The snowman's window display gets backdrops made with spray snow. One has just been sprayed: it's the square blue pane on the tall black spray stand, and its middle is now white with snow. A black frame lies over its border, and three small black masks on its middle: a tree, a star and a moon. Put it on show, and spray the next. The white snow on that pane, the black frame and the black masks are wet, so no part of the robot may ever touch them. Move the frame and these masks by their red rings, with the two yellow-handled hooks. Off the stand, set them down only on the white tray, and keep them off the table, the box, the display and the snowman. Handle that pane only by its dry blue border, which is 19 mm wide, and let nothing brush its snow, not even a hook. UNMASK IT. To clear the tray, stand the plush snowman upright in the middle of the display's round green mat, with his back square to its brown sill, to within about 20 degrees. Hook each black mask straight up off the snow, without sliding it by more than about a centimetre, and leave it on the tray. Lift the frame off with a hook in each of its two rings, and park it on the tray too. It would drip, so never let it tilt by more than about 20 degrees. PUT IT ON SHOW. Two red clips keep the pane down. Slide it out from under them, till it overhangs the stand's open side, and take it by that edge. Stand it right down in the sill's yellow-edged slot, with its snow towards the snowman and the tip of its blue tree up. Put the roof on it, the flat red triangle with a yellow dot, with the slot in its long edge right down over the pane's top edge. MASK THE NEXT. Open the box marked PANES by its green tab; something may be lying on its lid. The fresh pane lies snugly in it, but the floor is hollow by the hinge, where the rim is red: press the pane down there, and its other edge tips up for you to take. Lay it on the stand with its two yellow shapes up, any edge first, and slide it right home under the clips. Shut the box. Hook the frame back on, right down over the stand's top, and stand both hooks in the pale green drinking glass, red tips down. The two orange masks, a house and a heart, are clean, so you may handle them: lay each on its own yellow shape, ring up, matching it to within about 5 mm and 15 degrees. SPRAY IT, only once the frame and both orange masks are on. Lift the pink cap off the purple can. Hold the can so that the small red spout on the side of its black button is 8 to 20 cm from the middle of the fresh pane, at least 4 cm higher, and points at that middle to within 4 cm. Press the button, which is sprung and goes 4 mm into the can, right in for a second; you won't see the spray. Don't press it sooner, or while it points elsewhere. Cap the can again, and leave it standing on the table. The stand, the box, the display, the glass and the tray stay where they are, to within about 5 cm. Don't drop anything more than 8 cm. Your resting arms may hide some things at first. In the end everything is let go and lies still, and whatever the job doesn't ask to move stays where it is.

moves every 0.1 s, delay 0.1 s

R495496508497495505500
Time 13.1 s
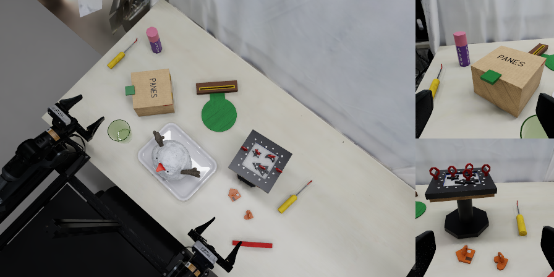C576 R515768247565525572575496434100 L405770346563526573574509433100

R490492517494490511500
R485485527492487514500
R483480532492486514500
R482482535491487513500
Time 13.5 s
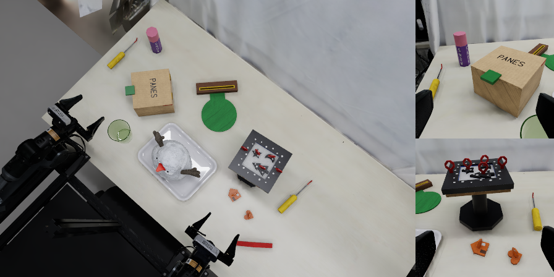C576 R511765252553537576582501442100 L405770346563526573574509433100

R480486538491488513500
R483491531492492510500
R482493529492495507500
R480494530491496506500
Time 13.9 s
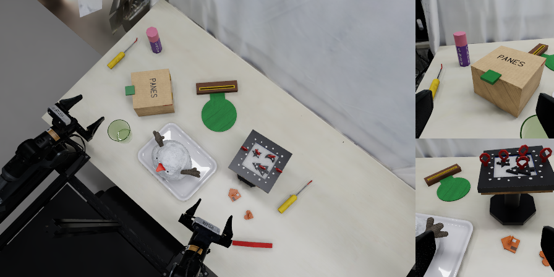C576 R504761264533552579589509456100 L405770346563526573574509433100

R479493534491497507500
R477493535492497505500
R474495534492497504500
R473496533493498504500
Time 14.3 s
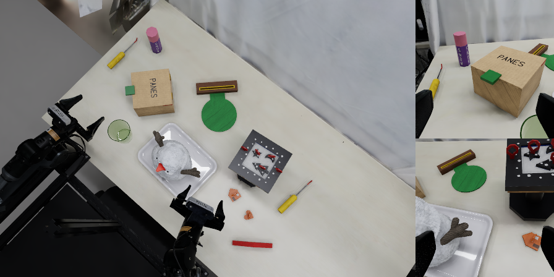C576 R497759274526561575590512459100 L405770346563526573574509433100

R483496521495500502500
R482496521496501500500
R478497523496501499500
R472496529496501500500
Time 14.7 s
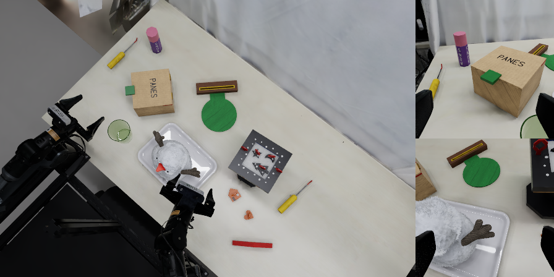C576 R488758283523567570591512460100 L405770346563526573574509433100

R481496520
R481498520498502498500
R477499522498504497500
R474500525498504497500
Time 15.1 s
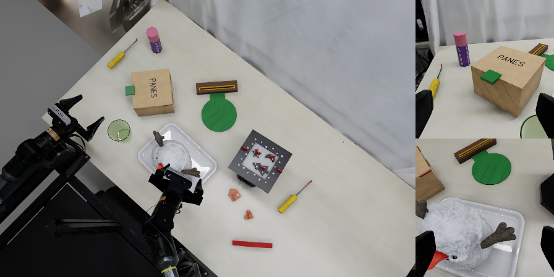C576 R479759291524570567590510458100 L405770346563526573574509433100

R481499519499504497500
R486503516499504496500
R489506514499504495500
R491507513499505495500
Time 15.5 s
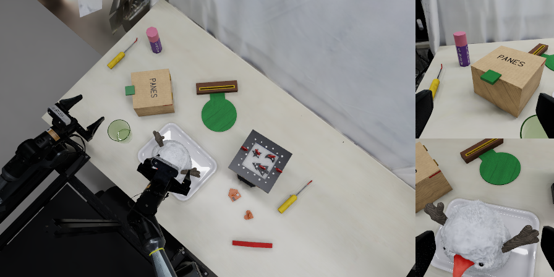C576 R472761297527571565589507455100 L405770346563526573574509433100

R492506511500504495500
R494504509500504496500
R495503508500503496500
R496502507500502496500
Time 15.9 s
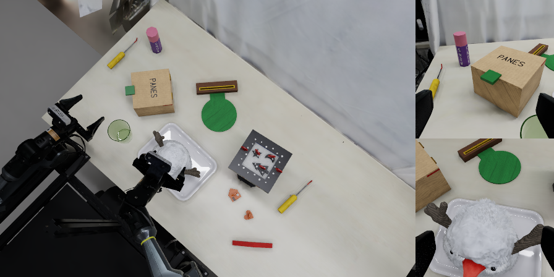C576 R469764300532571563587504452100 L405770346563526573574509433100

R497501507500502496500
R497501507500502497500
R497501506500502497500
R499500504501502497500
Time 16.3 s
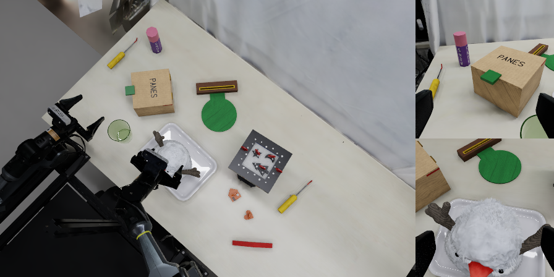C576 R467765302534571562587502450100 L405770346563526573574509433100

R500498503501501497500
R501497502
R502497502
R502497502
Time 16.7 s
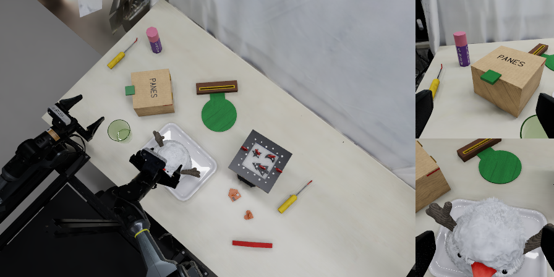C576 R467765302535570562587502450100 L405770346563526573574509433100

R502497502
R501498501
hold
hold
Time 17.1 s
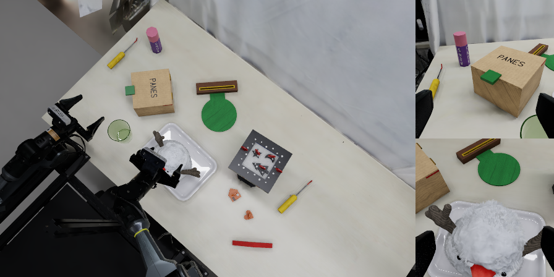C576 R467765303536569562586500450100 L405770346563526573574509433100

hold
hold
R505509507
R509517512
R507517512
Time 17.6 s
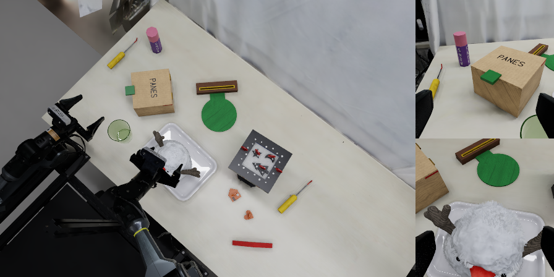C576 R468766303537569562586499449100 L405770346563526573574509433100

R505520509
R504521507
R504521505
R503519503
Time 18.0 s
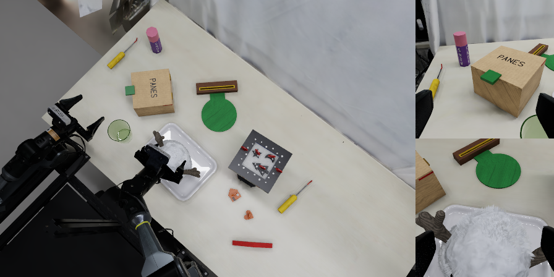C576 R470771307537569562586499449100 L405770346563526573574509433100

R501517501
R501515499
R501515499
R501512499
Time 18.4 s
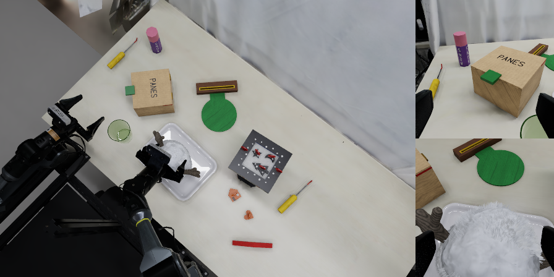C576 R470775308537568563586500449100 L405770346563526573574509433100

R501512498
R501513498
R502511498
R501509498
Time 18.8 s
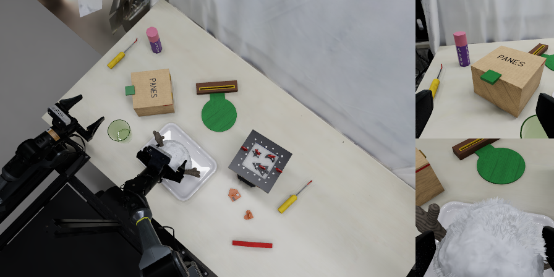C576 R470777308537568563586500449100 L405770346563526573574509433100

R501506498
R502506498499499501460
R502506498498499501460
R501506497498499501460
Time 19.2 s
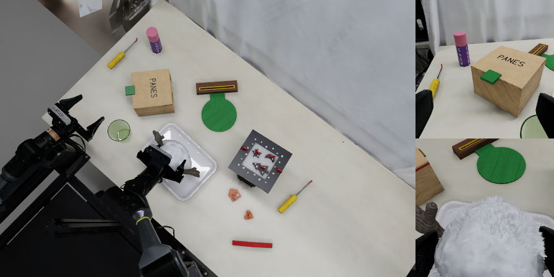C576 R470778308537568563586500450093 L405770346563526573574509433100

R501505497499499501460
R501504497499499501460
R501504497499500501461
R501504498
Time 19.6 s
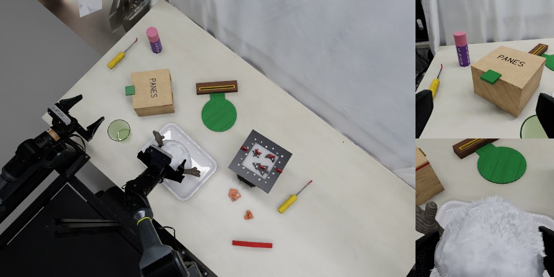C576 R470778308536568564587501450090 L405770346563526573574509433100

R501503498
R501503498
R500503498
R500503498
R500503498
R500502498
R500502498
R500488498
R500474498
R504465505498498500490
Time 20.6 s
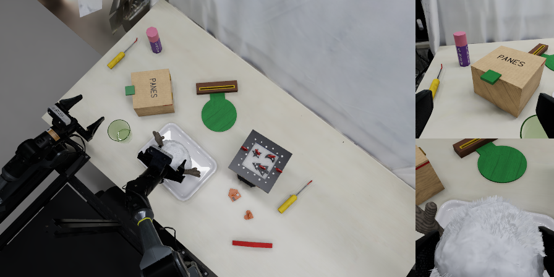C576 R470778307535570562587500451090 L405770346563526573574509433100

R508458514498497500490
R515458529500494500490
R518462538501491501490
R520468543501488501490
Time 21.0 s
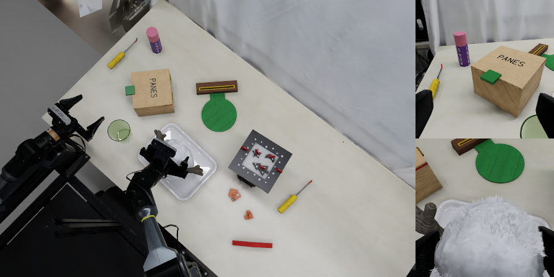C576 R474772310533575558588498453090 L405770346563526573574509433100

R511475535502489501490
R510477536503488500490
R513477539503488500490
R516475546504485500490
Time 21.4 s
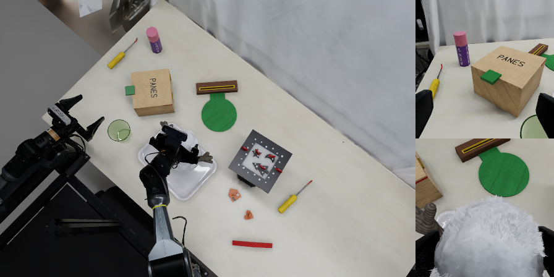C576 R481770321524579557593498463090 L405770346563526573574509433100

R511475536505489499490
R512475536506488499490
R516476539506487499490
R520475545506484498490
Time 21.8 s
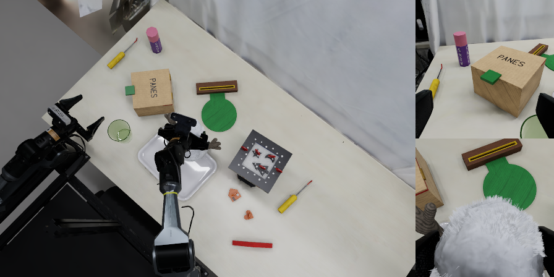C576 R486770329518580557596498473090 L405770346563526573574509433100

R514475535507488498490
R515475534507486498490
R519476537507485498490
R521476539508483498490
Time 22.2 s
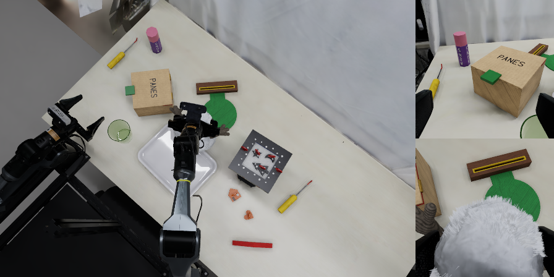C576 R493770339507580559599499489090 L405770346563526573574509433100

R527479536508481498490
R529482534508479498490
R521481527507483498490
R522482524509482499490
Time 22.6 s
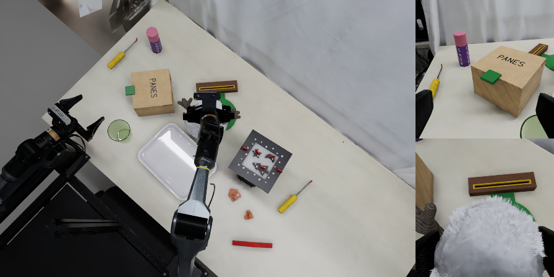C576 R503772348495579561600500509090 L405770346563526573574509433100

R524483523510480500490
R516481519510483499490
R517484515510485499490
R516486513511487499490
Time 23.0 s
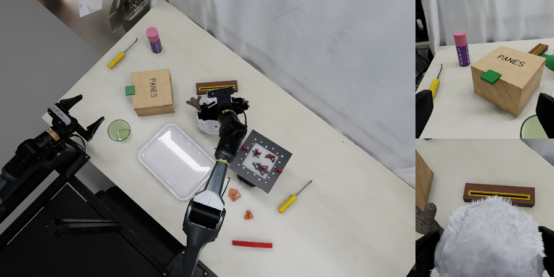C576 R510775352483576562597502523090 L405770346563526573574509433100

R512485513511487499490
R507487510509491499490
R502488508507495498490
R499491507505497498490
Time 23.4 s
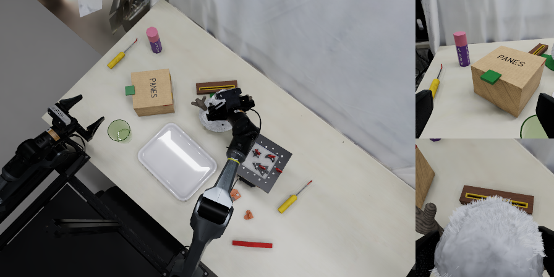C576 R514777354475572565594503533090 L405770346563526573574509433100

R498493507504498498490
R499495506504499498490
R499496506504500499490
R499499505503500499490
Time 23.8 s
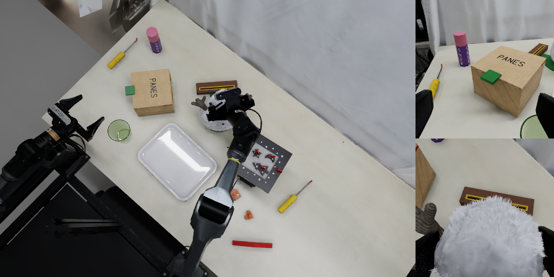C576 R514777354474571566594501535090 L405770346563526573574509433100

R499501504
R499502504
R499502503
R499501503
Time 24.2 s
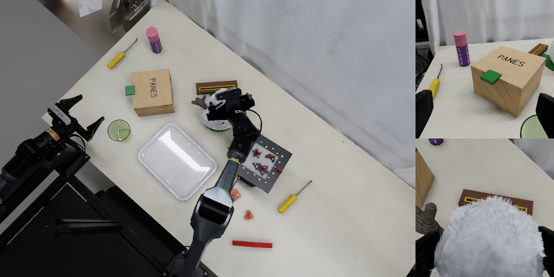C576 R514777355475570567594501534090 L405770346563526573574509433100

R499501503
R498501503
R499501503
R499501503
R499501502
R500501502
R501501502
R501501502
R501501502
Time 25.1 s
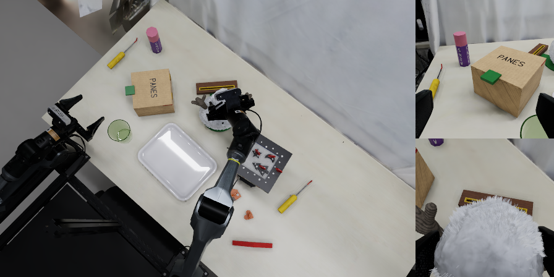C576 R514777355475569567594501534090 L405770346563526573574509433100

R501501501501499499514 L501505515497495504460
R501501501501499499511 L501509529494491509460
R502501501500500499509 L501506526496492507466
R501483497 L502503529497493505485
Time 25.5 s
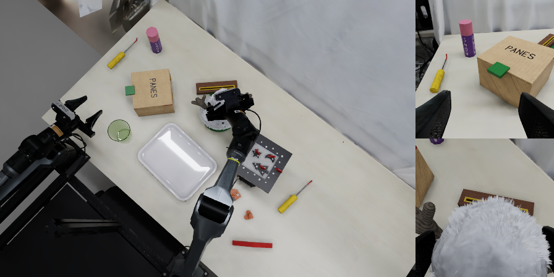C576 R513780356474570567593500536100 L404775352555537575578511438055

R503464493 L504504534496492505495
R503457492 L504502536496492504500
R503449488 L503500540498493502500
R503445485502502500500 L503502543498494502500
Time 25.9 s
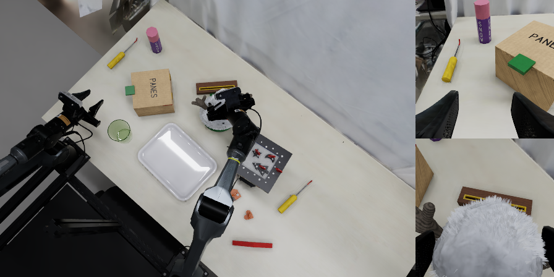C576 R515776354475571566594500535100 L404779360545546576582512444051

R501448483 L503503543498495501500
R504458473499507499460 L505505542498498501500
R507467463497511498460 L505508542498500501500
R509475458496513498465 L505509541498501500500
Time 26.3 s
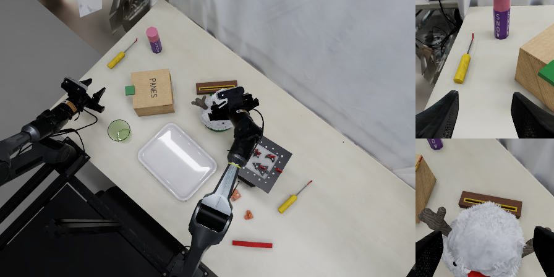C576 R516765349480572566595498531076 L404783373538552576585513449051

R512479457497514497484 L505511539498502499500
R514481456498515496495 L505512538498504499500
R514482455499515495500 L505512539498504498500
R511483468500511497500 L505507529499504498500
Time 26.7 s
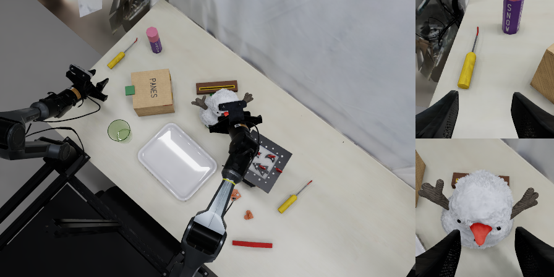C576 R520762336492577563598495517051 L404790385538558572584511447051

R510484468501511497500 L504508528499504497500
R511486463501512496500 L502511531499504497500
R512487457501513495500 L502515536498505496500
R510486468502510496500 L503509527499504497500
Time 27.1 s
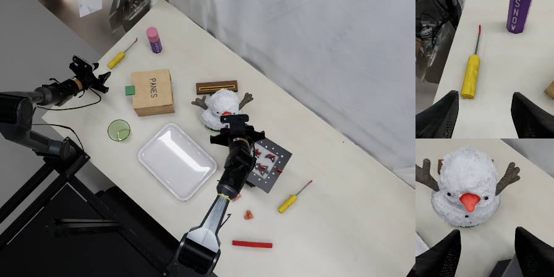C576 R524761323505579561599490505051 L404796396543560568582507443051

R510487468502510496500 L503510527500505496500
R510490463502511496500 L501513530500505495500
R512492457502513496500 L500516535500506494500
R510491467503510496500 L501510526500505495500
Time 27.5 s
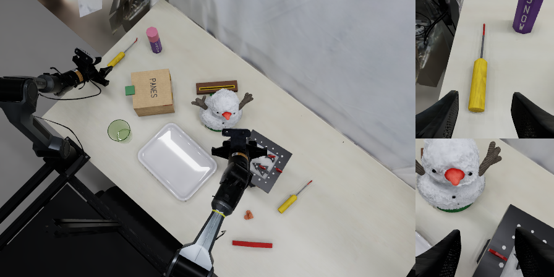C576 R526761314514579560599485496051 L404801403547560565579503439051

R510493468503510496500 L503503515501503496500
R510495464503511496500 L503498507
R511498458503512495500 L503496505
R508496468503509496500 L502496505
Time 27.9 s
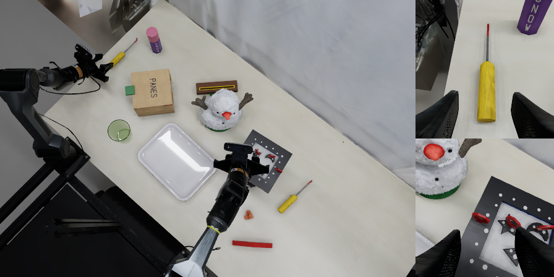C576 R530762303524578558597480486051 L403804407551559563578500437051

R508498469504509497500 L502496505
R509502466504511497500 L503496505
R511506461504512496500 L502497504
R508502471504510497500 L501498502
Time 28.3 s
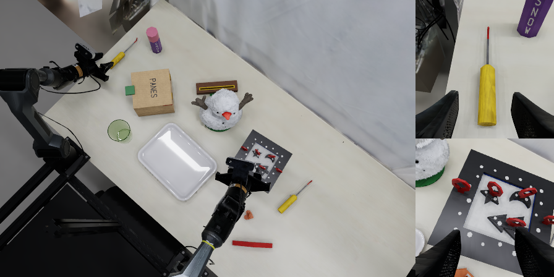C576 R532766292533576556594477476051 L404803408551558564578500437051

R509505473505510497500
R510509471505511497500
R512515466506512498500
R509509475505509498500
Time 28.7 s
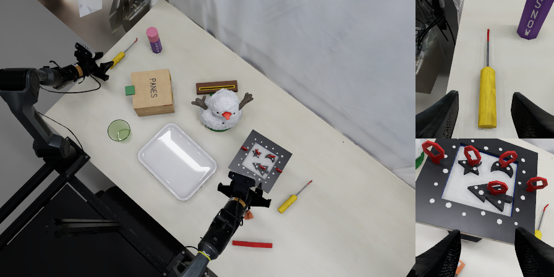C576 R536772281542574553590474464051 L404803408552557564578500437051

R512510478506510499500
R515514479507512499500
R518520476508513499500
R513514482506510500500
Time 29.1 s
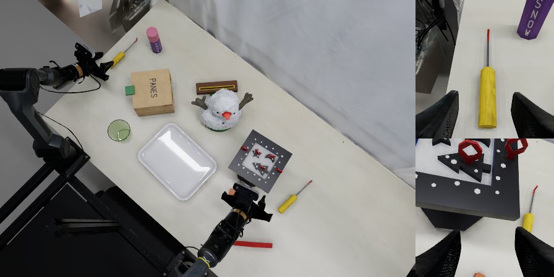C576 R540779273549571551585475453051 L404803408552557564577500437051

R517516486507510501500
R523519488508511501500
R528524487509513502500
R521517491508510502500
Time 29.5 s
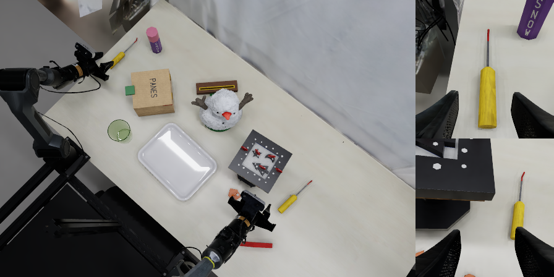C576 R547787269554568549579479443051 L404803408552557564577500437051

R523515493509508501500
R529516494510508501500
R532518494511509501500
R525513496509507501500
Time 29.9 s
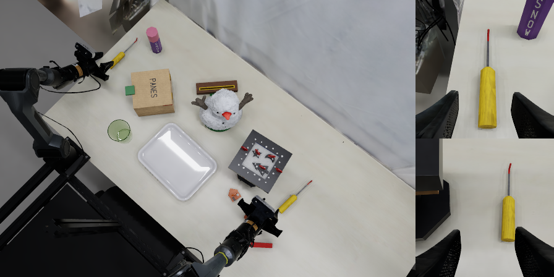C576 R556795267557566550574486434051 L404803408552557564577500437051

R523508498509506500500
R523505500509505500500
R523503500509504499500
R521501500508503499500
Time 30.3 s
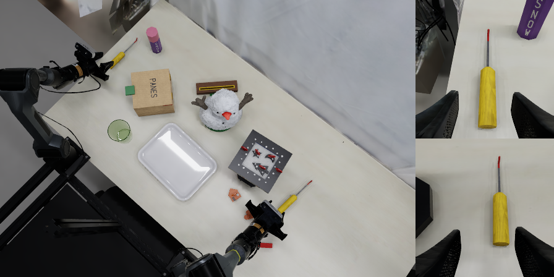C576 R561800266558563551571491430051 L404803408552557564577500437051

R518499501507503499500
R515498501506503499500
R514497501505503499500
R513497500505503499500
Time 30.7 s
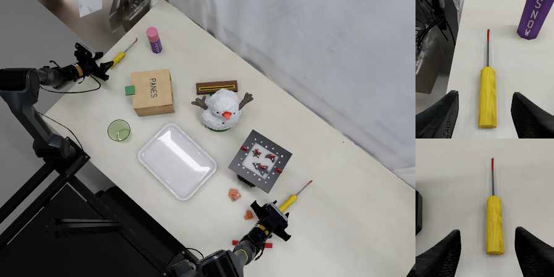C576 R565802265559561554570496429051 L404803408552557564577500437051

R513497500505502499500
R513497500504502499500
R511496500504502499500
R509494500503502499500
